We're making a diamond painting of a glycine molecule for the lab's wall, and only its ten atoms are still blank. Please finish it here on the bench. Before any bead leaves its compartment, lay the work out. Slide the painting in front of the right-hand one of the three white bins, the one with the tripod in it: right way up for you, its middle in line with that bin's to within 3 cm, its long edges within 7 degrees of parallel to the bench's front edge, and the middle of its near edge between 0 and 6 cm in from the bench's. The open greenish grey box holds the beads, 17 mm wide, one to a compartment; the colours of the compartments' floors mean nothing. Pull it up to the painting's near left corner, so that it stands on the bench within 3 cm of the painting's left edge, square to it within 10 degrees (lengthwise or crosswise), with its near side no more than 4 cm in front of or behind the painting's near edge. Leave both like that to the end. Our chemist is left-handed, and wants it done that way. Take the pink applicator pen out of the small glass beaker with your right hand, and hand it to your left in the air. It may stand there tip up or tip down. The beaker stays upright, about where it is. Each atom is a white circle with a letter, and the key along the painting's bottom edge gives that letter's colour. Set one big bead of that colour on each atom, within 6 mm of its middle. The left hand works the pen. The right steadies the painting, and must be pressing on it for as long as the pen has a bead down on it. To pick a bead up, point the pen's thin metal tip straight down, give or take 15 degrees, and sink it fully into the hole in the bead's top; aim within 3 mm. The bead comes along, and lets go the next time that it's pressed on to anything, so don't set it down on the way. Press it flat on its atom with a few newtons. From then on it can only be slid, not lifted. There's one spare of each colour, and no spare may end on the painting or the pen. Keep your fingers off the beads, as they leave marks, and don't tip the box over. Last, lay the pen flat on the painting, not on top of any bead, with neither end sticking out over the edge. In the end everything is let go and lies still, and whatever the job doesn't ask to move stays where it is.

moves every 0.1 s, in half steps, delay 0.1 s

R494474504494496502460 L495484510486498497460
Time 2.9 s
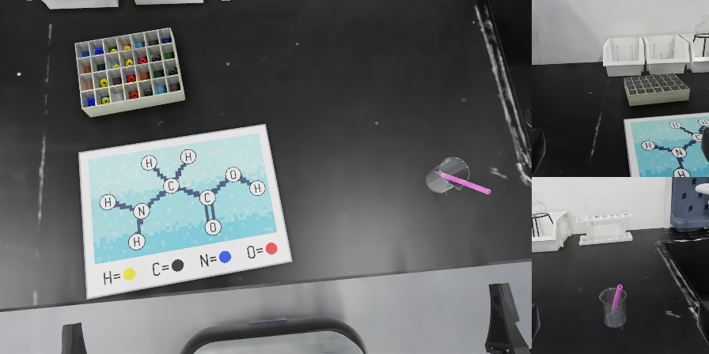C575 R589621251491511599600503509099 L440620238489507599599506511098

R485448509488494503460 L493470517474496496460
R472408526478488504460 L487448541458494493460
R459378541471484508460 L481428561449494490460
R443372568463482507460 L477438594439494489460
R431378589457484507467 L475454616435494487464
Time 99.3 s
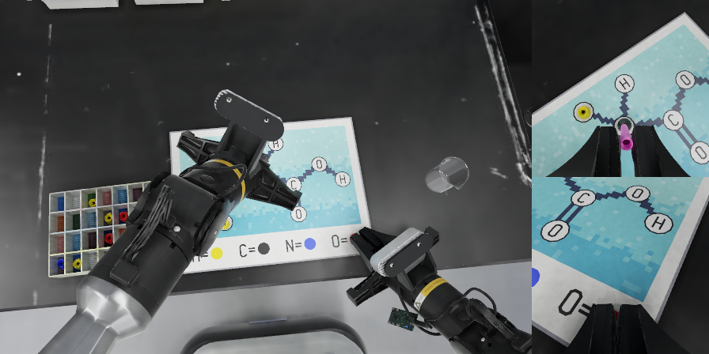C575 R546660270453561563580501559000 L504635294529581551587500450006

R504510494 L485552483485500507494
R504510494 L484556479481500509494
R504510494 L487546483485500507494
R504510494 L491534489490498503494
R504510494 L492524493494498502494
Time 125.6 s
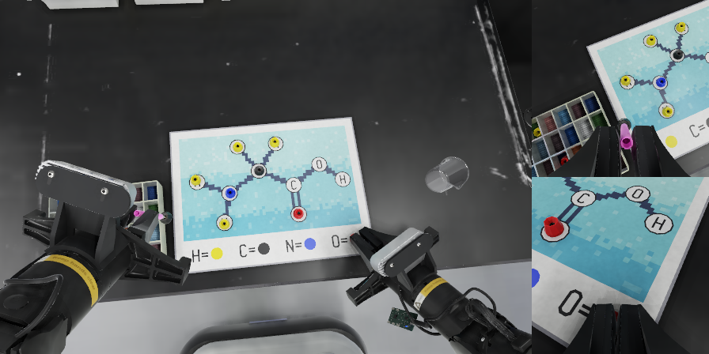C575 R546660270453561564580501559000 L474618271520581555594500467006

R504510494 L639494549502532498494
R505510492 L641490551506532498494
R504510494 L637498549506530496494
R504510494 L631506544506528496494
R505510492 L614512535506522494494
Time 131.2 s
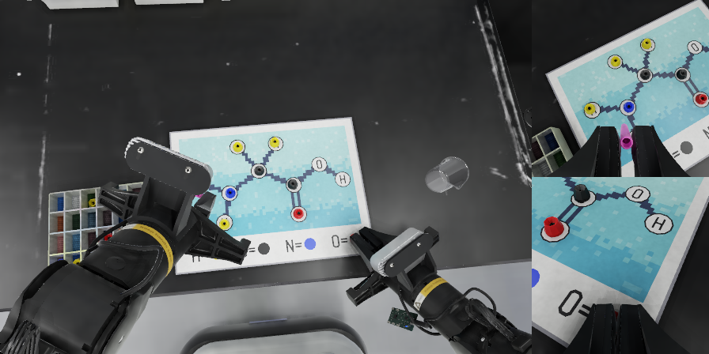C575 R546660270453561564580501559000 L485622276523579556593499462006

R504510494 L363526459494468504494
R505510492 L369530460492470503494
R505510492 L384540463490472503494
R504510494 L400548464490472501494
R504510494 L422550472488476501494
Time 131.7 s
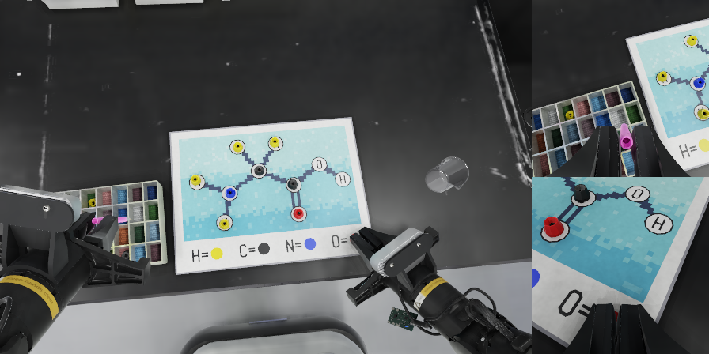C575 R546660270453561564580501559000 L457621268509578562599500485006

R504510494 L439548479490480501494
R504510494 L465540491490488499494
R504510494 L482534499492494499494
R504510494 L492530501492498499494
R505510492 L496530502492498499494
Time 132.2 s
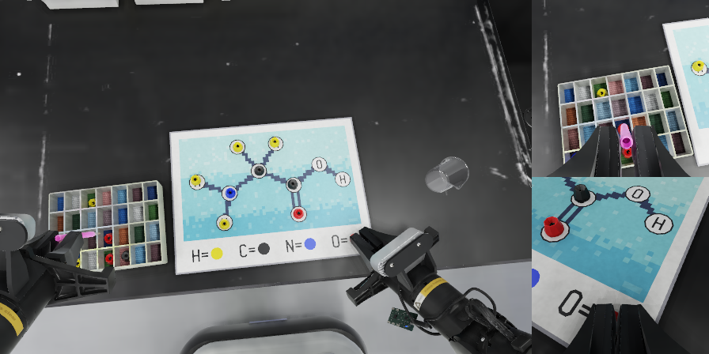C575 R546660270453561564580501559000 L448624264503578562600500495006

R504510494 L498530502490498499494
R504510494 L498530502490498499494
R505510492 L498526502492498499494
R504510494 L498520500494498500494
R504510494 L498510500
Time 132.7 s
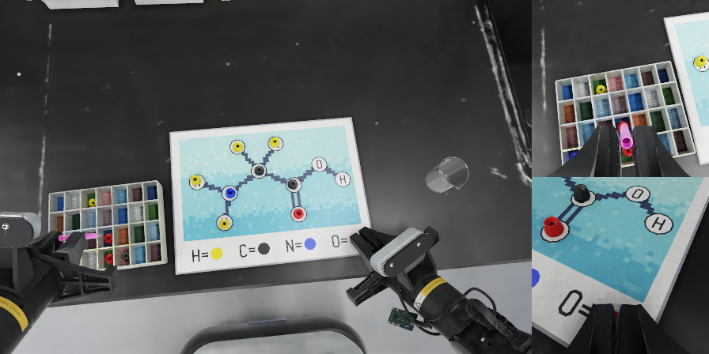C575 R546660270453561564580501559000 L448626264503580560600500495006

R505510492 L500504500
R504510494
R504510494
R504510494
R505510492
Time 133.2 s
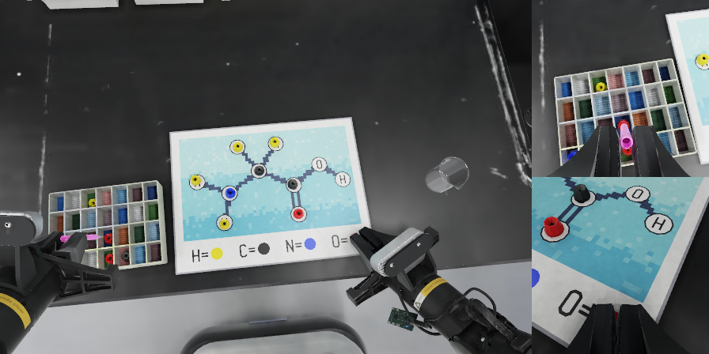C575 R546660270453561564580501559000 L448627264503581559600500496006

R504510494 L500510500
R505510492 L500518502
R505510492 L500526502
R505510492 L500528502
R504510494 L500526500
R504510494 L500524500
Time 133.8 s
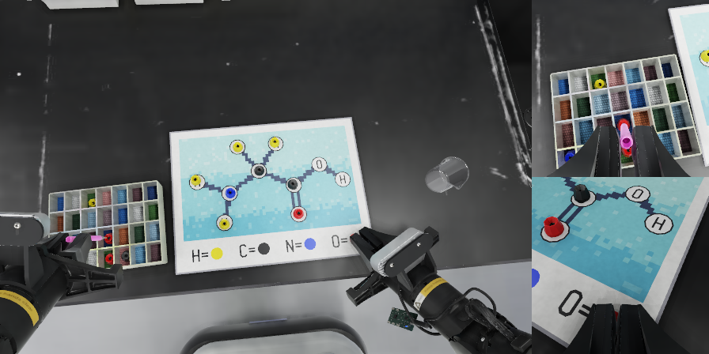C575 R546660270453561564580501559000 L448631264503581559600499496006

R505510492 L500528498498502500494
R505510492 L500532494494502502494
R504510494 L501528492492502501494
R504510494 L501522490492502501494
R505510492 L501516492494502500494
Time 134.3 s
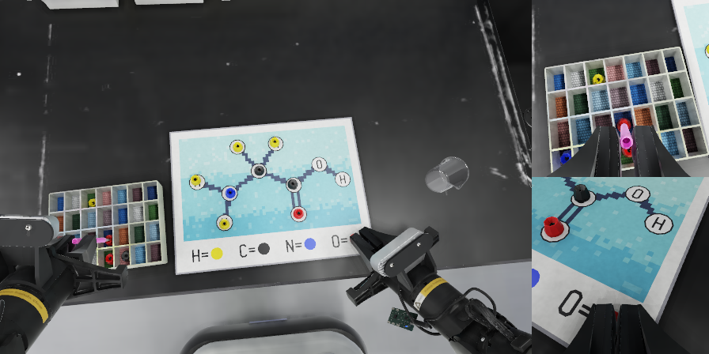C575 R546660270453561564580501559000 L448635264503581558600500496006

R504510494 L500510496496502500494
R505510492 L500502498500502500494
R504510494 L502494500502500500494
R504510494 L502484500
R504510494 L500472500
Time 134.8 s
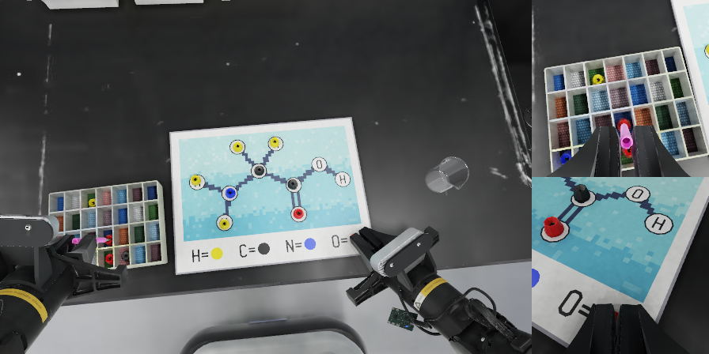C575 R546660270453561564580501559000 L448635264503581558600499496006

R504510494 L500456500
R505510492 L500442500
R504510494 L500434498
R504510494 L500428498
R504510494 L510424501502504502494
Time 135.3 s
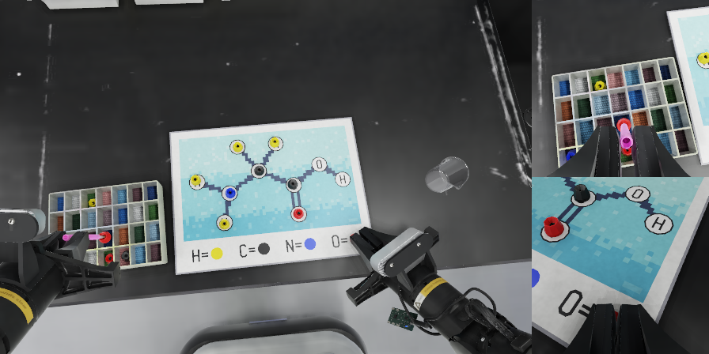C575 R546660270453561564580501559000 L448627265503581558600499497006

R504510494 L520422504502508502494
R504510494 L559444517502518502494
R504510494 L594468529502526500494
R505510492 L623488544502532500494
R505510492 L635494550502534500494
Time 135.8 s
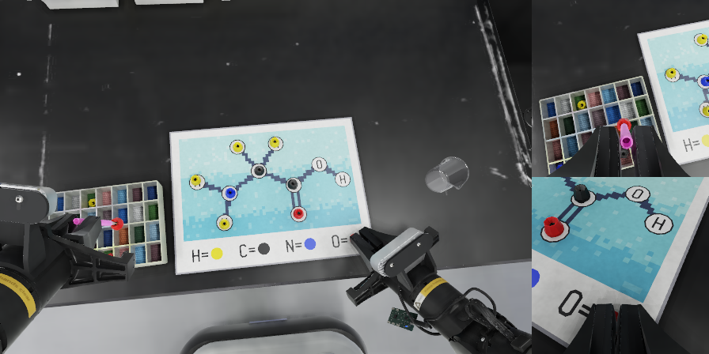C575 R546660270453561564580501559000 L458617269509581558599499486006

R505510492 L642490557504536500494
R504510494 L644486557506538500494
R504510494 L646484555506538500494
R505510492 L646482553508538499494
R505510492 L646482551508538497494
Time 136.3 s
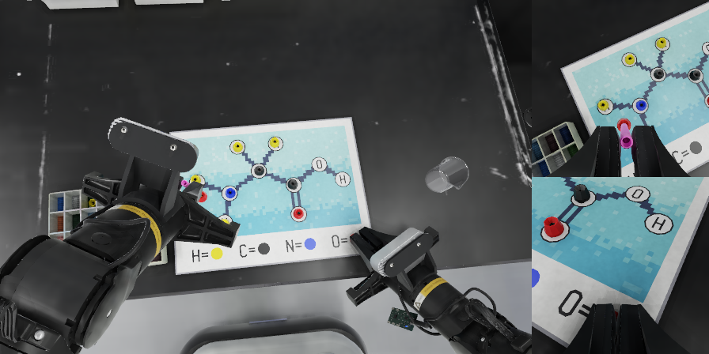C575 R546660270453561564580501559000 L487620281521583552593500463006

R504510494 L649482550508536497494
R504510494 L643486547508532497494
R505510492 L637488543508526495494
R504510494 L618488531506522494494
R504510494 L602482524506518494494
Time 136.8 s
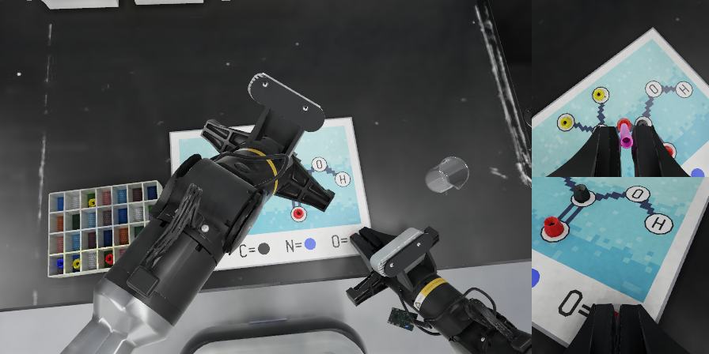C575 R546660270453561564580501559000 L515626293532582547583500444006

R505510492 L579472514506514494494
R504510494 L562462509508512495494
R504510494 L538452499508508495494
R504510494 L521444494508506495494
R505510492 L511438491509506493494
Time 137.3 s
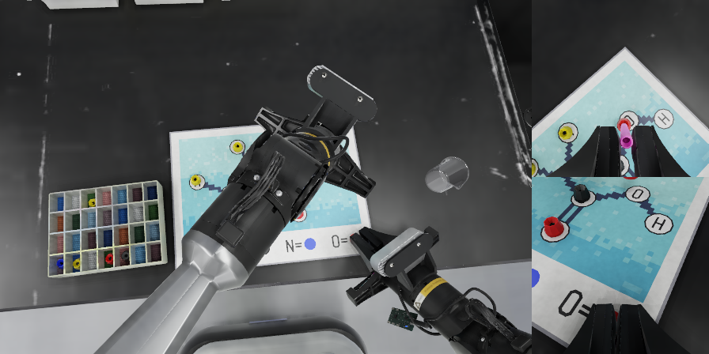C575 R546660270453561564580501559000 L528632298534583544579500439006

R505510492 L507438488509504493494
R504510494 L507438488509504493494
R504510494 L505438490509504493494
R504510494 L507442490508504495494
R505510492 L505458492506502496494
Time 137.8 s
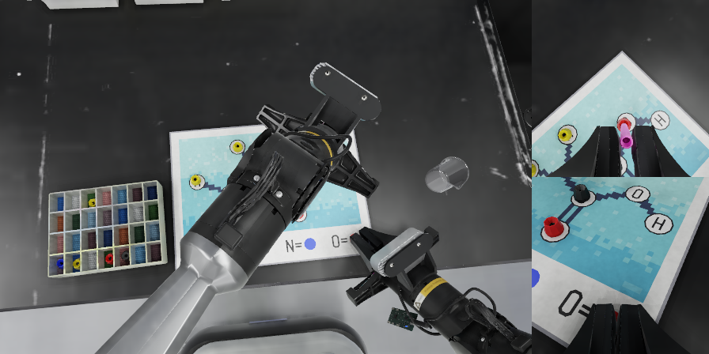C575 R546660270453561564580501559000 L529628298536582545579500438006

R505510492 L502478494
R504510494 L500494498
R504510494
R504510494
R505510492
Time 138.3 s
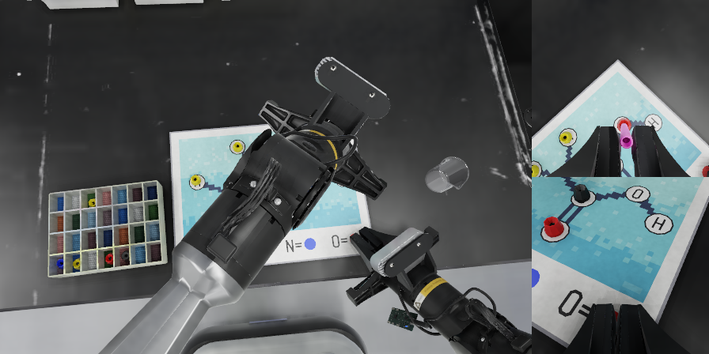C575 R546660270453561564580501559000 L530624297537581546578500437006

R505510492 L500512504
R504510494 L500524506
R504510494 L501534508
R505510492 L501546510
R505510492 L499552508
R504510494 L500552506
R504510494 L500546506
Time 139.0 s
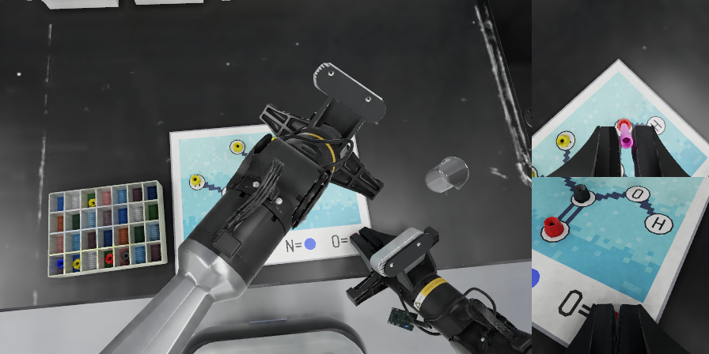C575 R546660270453561564580501559000 L530629298537580547578500438006

R504510494 L500540504
R505510492 L498536504
R504510494 L498534502
R504510494 L496540498498500502494
R505510492 L494546496494500504494
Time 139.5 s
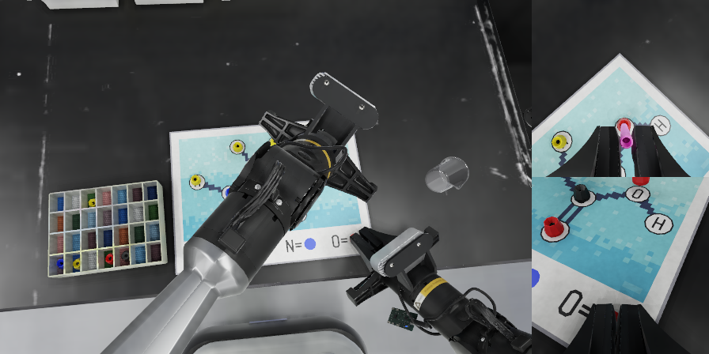C575 R546660270453561564580501559000 L530634298537580547578500438006

R504510494 L491552491491500507494
R505510492 L489554487489500507494
R505510492 L487554485487500509494
R504510494 L483564481485500511494
R504510494 L487550485487500509494
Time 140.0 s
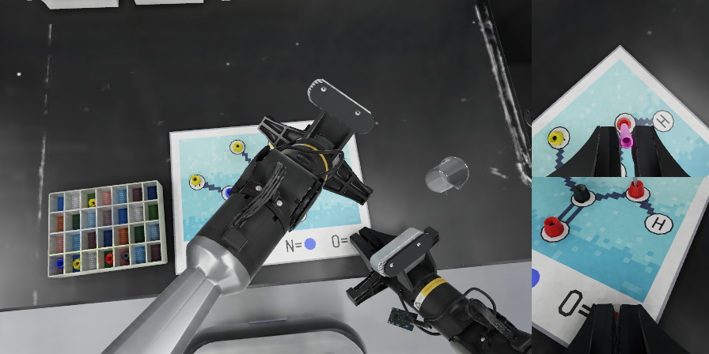C575 R546660270453561564580501559000 L529637298536581546578500438006

R504510494 L491538491492500505494
R505510492 L494526496496500504494
R504510494 L498516498498500500494
R504510494 L500506502500500498494
R505510492 L502494504504500496494
R505510492 L502484504
R505510492 L500474504
R504510494 L500460502
R504510494 L498450500
R505510492 L482442497500498500494
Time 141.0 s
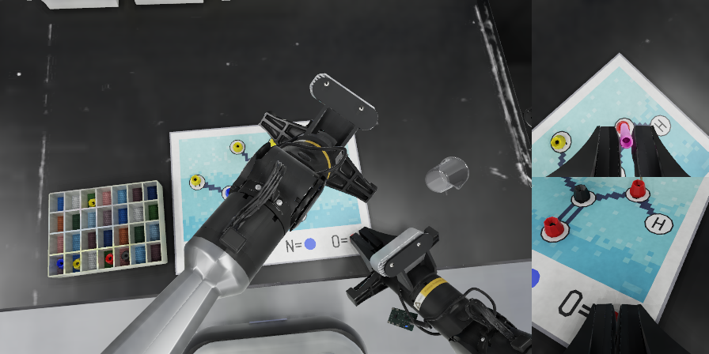C575 R546660270453561564580501559000 L530633298537580547578500438006

R505510492 L466440493500494500494
R505510492 L425460484498484500494
R504510494 L385482481498474500494
R504510494 L353504479498468502494
R505510492 L343514480500466502494
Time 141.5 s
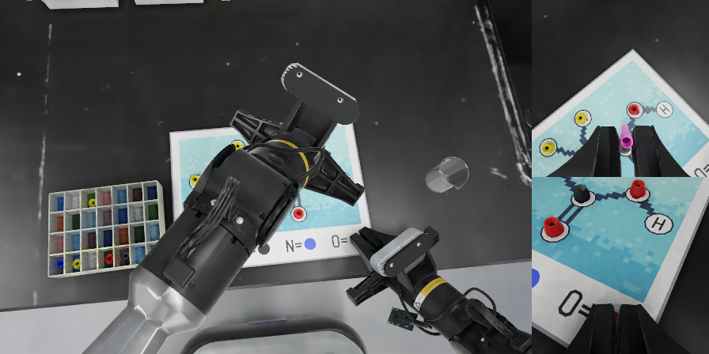C575 R546660270453561564580501559000 L519622294534580549583499444006

R505510492 L343516480500464502494
R505510492 L343516478500464502494
R504510494 L343520476500464502494
R505510492 L343522476498466502494
R505510492 L343524476498466502494
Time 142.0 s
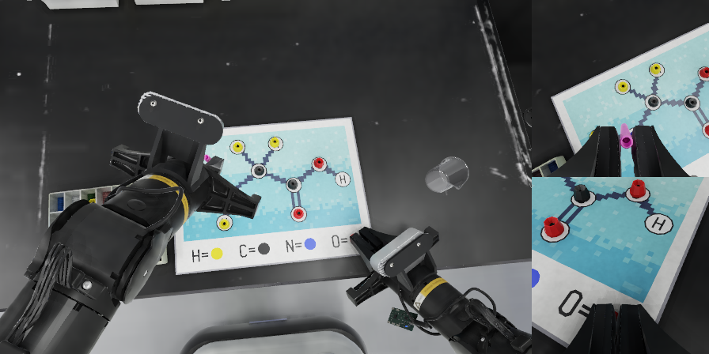C575 R546660270453561564580501559000 L486621287521579557594499466006

R504510494 L344526474496466502494
R504510494 L356530475496468502494
R505510492 L365534476494470502494
R505510492 L383540479494472502494
R504510494 L395546482492472501494
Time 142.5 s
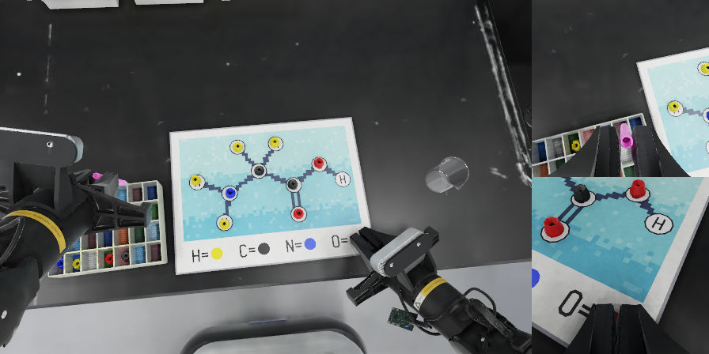C575 R546660270453561564580501559000 L456621281506579561599500490006

R504510494 L417548486492476499494
R505510492 L431548489492480499494
R505510492 L458542495494488500494
R504510494 L480536500494494500494
R504510494 L494532504494498500494
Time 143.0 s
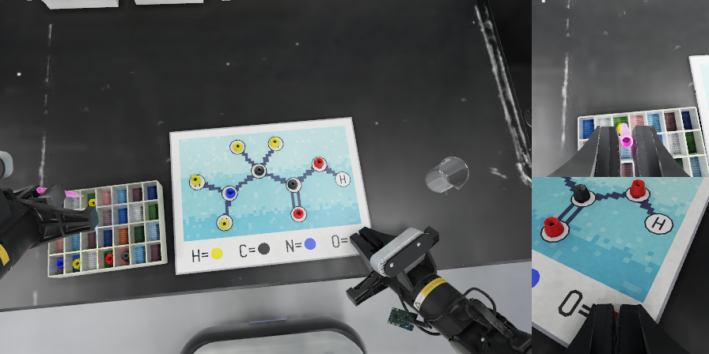C575 R546660270453561564580501559000 L441623278497579562600500504006

R504510494 L496532504492498499494
R505510492 L496532504492498499494
R505510492 L496534502492500499494
R504510494 L496532502492500499494
R504510494 L496524502494500500494
R505510492 L500512502
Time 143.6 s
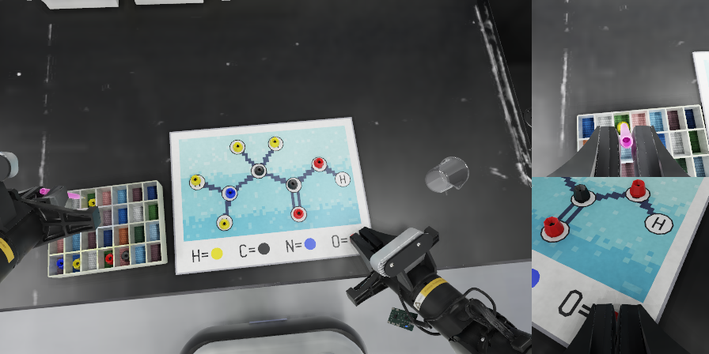C575 R546660270453561564580501559000 L441626278497580560600500504006

R505510492 L500504500
R505510492
R504510494
R504510494
R505510492 L500510498
